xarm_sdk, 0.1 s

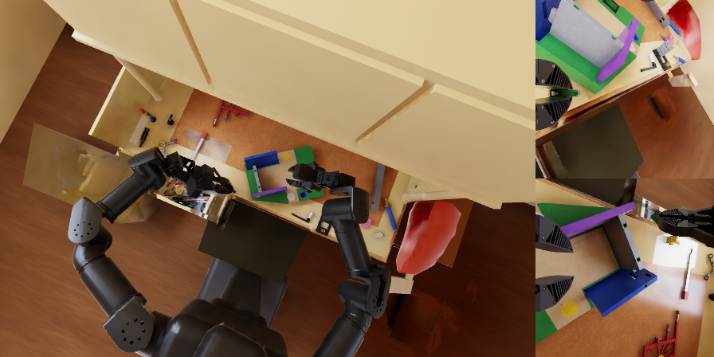R 563 8 143, -6 59 -81, 99 16 4, 28. L 432 214 79, -1 -78 -63, -86 32 -39, 9. Camera 413 46 1126, 11 4 -99, 38 -93 0
right.set_servo_cartesian([563.3, 8.0, 143.0, 177.2, -36.0, 100.6])
right.set_gripper_position(248)
left.set_servo_cartesian([431.7, 214.3, 78.7, -148.2, -42.6, -133.1])
left.set_gripper_position(78)

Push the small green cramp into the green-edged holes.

right.set_servo_cartesian([555.1, 5.9, 141.4, 181.8, -38.7, 95.8])
right.set_gripper_position(243)
left.set_servo_cartesian([424.5, 202.5, 82.3, -143.1, -40.9, -138.4])
left.set_gripper_position(0)
